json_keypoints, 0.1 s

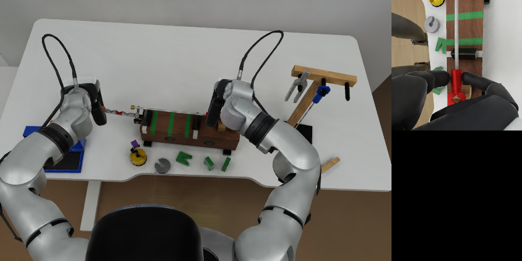R 389 -113 142, -19 31 -93, 96 -14 -25, 16, tips -11 96 188, -10 127 191, -17 98 120, -37 101 116, -58 102 120. L 433 188 102, 2 -9 -100, 98 20 0, 18, tips -6 86 196, -5 120 199, 5 92 125, 26 97 121, 46 100 126. Camera -22 -13 868, 45 -7 -89, -5 -100 5
{"right": {"points": [411.6, -150.7, 253.4, 371.3, -110.5, 146.2, 405.8, -115.6, 137.3], "thumb": [-10.8, 95.9, 188.5], "index": [-10.1, 127.0, 190.7], "middle": [-16.9, 97.9, 120.3], "ring": [-37.5, 101.0, 116.2], "little": [-57.8, 102.5, 120.3]}, "left": {"points": [430.2, 198.7, 221.7, 451.3, 191.7, 102.3, 414.1, 184.1, 102.2], "thumb": [-5.7, 86.3, 196.2], "index": [-5.3, 119.8, 199.0], "middle": [5.2, 92.2, 124.6], "ring": [25.5, 97.4, 121.4], "little": [45.6, 100.5, 125.8]}}

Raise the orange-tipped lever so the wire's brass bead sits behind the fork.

{"right": {"points": [411.3, -151.2, 242.2, 378.7, -111.8, 133.1, 397.9, -114.6, 128.2], "thumb": [-10.8, 95.4, 188.7]}, "left": {"points": [430.2, 198.7, 221.7, 442.5, 189.9, 102.2, 422.9, 185.9, 102.2], "thumb": [-5.7, 86.0, 196.3], "index": [-5.3, 120.1, 199.1]}}
